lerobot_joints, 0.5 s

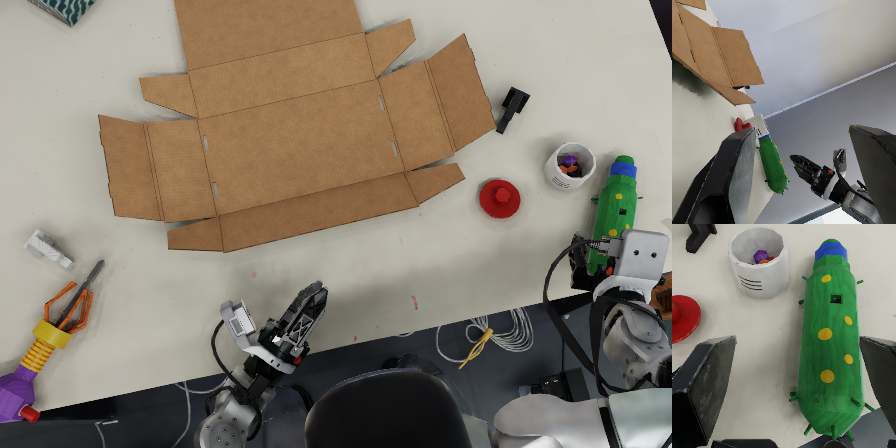R joints -34 -114 102 -34 105 -48 -17, 205 -356 85, 77 -31 -55, -39 -92 -3, 69. L joints 11 13 -2 -21 -77 40 -28, 227 23 100, 64 -74 21, -36 -5 93, 51. Camera 76 37 933, 27 -6 -96, -23 -97 0
{"right_j1.pos": -34.4, "right_j2.pos": -113.9, "right_j3.pos": 101.9, "right_j4.pos": -33.8, "right_j5.pos": 105.5, "right_j6.pos": -47.9, "right_j7.pos": -16.6, "right_grip.pos": 86, "left_j1.pos": 10.9, "left_j2.pos": 12.8, "left_j3.pos": -1.7, "left_j4.pos": -20.9, "left_j5.pos": -77.1, "left_j6.pos": 40.0, "left_j7.pos": -28.5, "left_grip.pos": 64}

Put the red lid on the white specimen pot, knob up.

{"right_j1.pos": -49.6, "right_j2.pos": -103.0, "right_j3.pos": 89.4, "right_j4.pos": -29.3, "right_j5.pos": 100.2, "right_j6.pos": -13.5, "right_j7.pos": -19.1, "right_grip.pos": 52, "left_j1.pos": 10.9, "left_j2.pos": 12.8, "left_j3.pos": -1.7, "left_j4.pos": -20.9, "left_j5.pos": -77.1, "left_j6.pos": 40.0, "left_j7.pos": -28.5, "left_grip.pos": 65}
